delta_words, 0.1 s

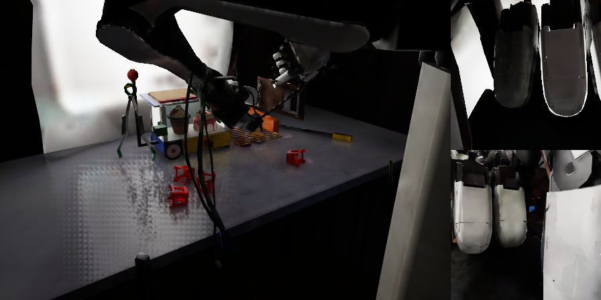R 132 205 901, -32 94 10, 73 17 67, 3, tips 41 84 64, 42 55 69, 27 74 5, 41 73 -7, 56 69 -19. L 72 239 915, 77 -22 60, -61 -1 79, 0, tips 35 -86 69, 35 -59 71, 19 -74 13, 33 -75 -3, 47 -74 -14. Camera 412, 0 38 92, 100 0 0

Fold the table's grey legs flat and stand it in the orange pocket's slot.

R left 1 up 1 tipaway 0 close 3t500500500i500500500 L right 18 down 1 near 5 cw 1 tipright 1i500500500
